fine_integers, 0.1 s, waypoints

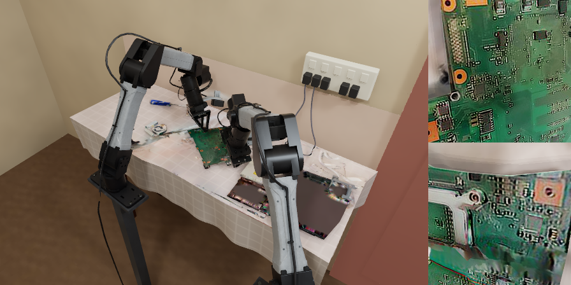R 332 105 32, 17 33 -93, -47 -80 -38, 87. L 380 277 40, -10 -44 -89, -53 -74 42, 88. Camera -347 -379 783, 59 49 -64, 64 -77 0
33224,10467,3169,-26667,7216,-1154,8701,38025,27712,4004,25592,-7672,476,8778

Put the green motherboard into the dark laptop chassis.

34830,9675,3070,-26410,7665,-2056,8799,34909,28269,1906,25427,-7061,-1226,8813
